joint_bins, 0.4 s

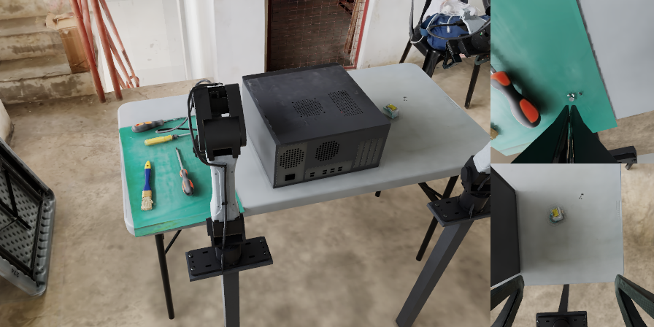R joints -13 78 98 -85 -5 -10, 275 -394 302, 44 -1 -90, -3 -100 -1, 98. L joints -4 93 62 -60 0 15, 269 327 70, -1 0 -100, -32 -95 0, 4. Camera -595 449 906, 70 -17 -69, -24 -97 0

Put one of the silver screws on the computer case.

128 128 128 128 128 128 255 126 127 133 120 128 123 0
